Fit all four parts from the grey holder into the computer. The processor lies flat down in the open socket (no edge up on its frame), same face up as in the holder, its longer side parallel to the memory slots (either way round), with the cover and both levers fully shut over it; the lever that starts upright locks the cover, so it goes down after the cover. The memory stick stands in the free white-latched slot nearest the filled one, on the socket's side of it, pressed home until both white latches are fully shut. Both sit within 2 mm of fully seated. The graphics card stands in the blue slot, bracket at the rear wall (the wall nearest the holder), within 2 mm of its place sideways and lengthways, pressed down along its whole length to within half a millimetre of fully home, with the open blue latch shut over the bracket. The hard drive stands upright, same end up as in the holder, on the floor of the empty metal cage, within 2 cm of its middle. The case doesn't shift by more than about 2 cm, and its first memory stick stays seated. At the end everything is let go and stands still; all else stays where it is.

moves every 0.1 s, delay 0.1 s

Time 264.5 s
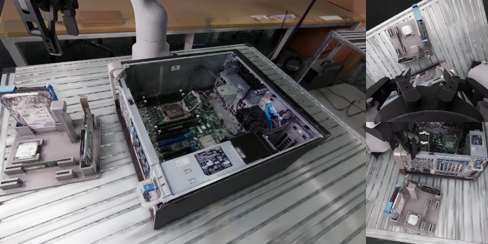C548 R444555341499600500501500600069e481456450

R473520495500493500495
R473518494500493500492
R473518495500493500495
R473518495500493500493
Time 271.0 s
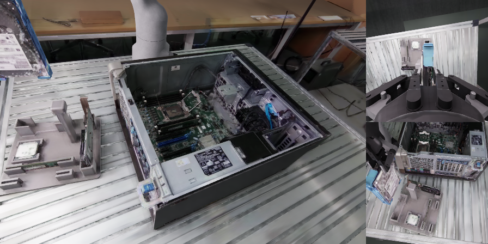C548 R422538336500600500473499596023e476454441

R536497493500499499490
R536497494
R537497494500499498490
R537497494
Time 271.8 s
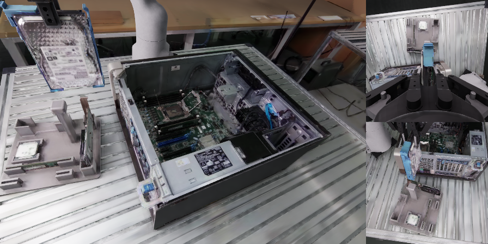C548 R451538333502600502469499595023e478455447

R537497494500499499490
R537497494
R537497494499499498490
R537497494
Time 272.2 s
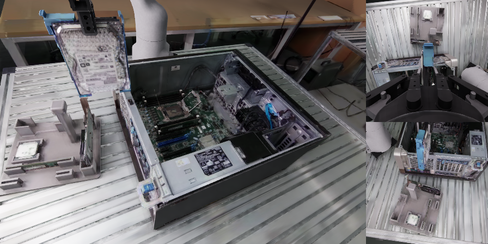C548 R467538331503600502468499595023e479455448

R538497494500499498490
R537497493
R537497493500499499490
R537497492
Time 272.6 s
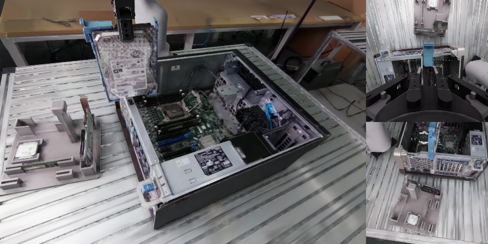C548 R480538330504600503466499594023e479455447

R538496493500499498490
R538497493
R537497493500499498490
R538497493
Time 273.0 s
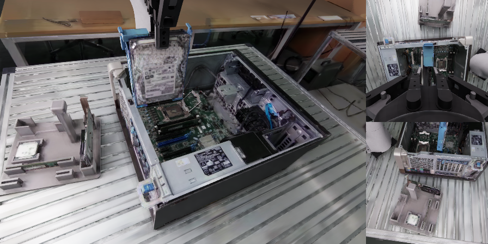C548 R494538328505600503465499594023e480454444

R539497493500499498490
R538496492
R538497492500499498490
R538497493
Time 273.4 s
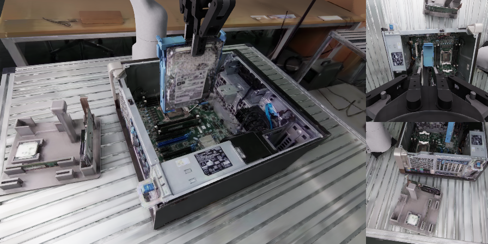C548 R509538326506600503463499593023e481454440

R538497494500499498490
R538496493
R539496493500499498490
R539497493
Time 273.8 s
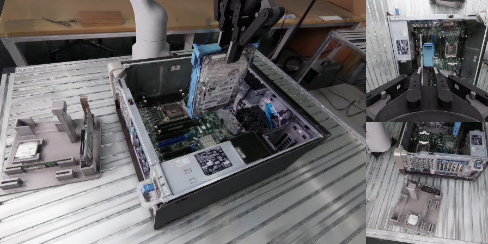C548 R523538325507600504461499592023e482453435

R539497494500499498490
R538497494
R539497494501499498490
R539497494
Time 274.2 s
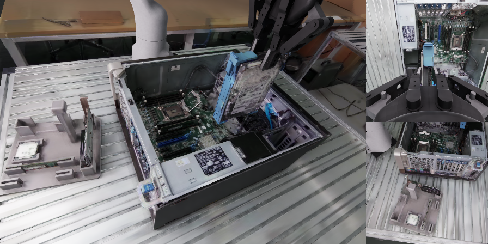C548 R540538323508600504460499591023e485452428

R539497493500499498490
R539498494
R538499495500499499490
R535500494
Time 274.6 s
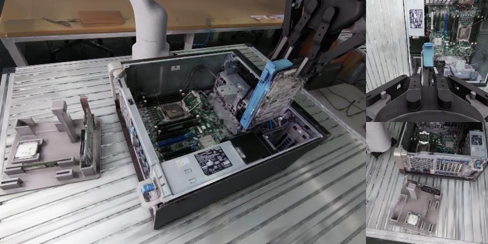C548 R553538322509599504458500591023e487453421

R530499493
R524499495
R515498498
R513499498
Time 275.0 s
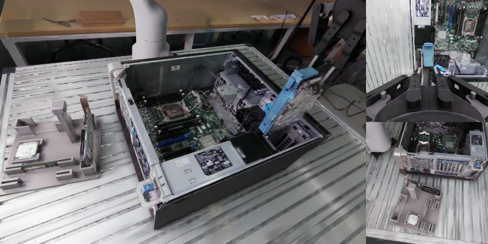C548 R563539320509599505458499591023e489454414

R512499497
R515499497
R514499498
R511498498
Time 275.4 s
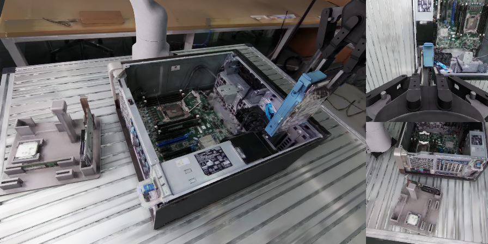C548 R567540320509599505458499591023e491454412

R510498498
R511498498
R511498498
R508498498
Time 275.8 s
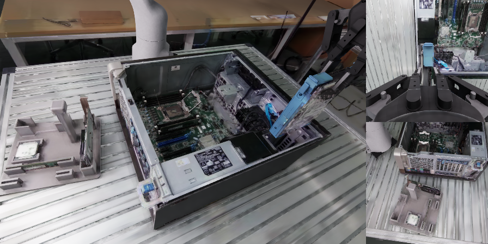C548 R569540319509599505458499591023e491455410

R505498498
R503497499
R504497499
R503498500
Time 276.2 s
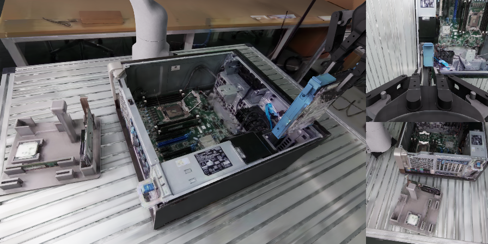C548 R570540319509599505458500591023e492455409

R502499500
hold
hold
hold
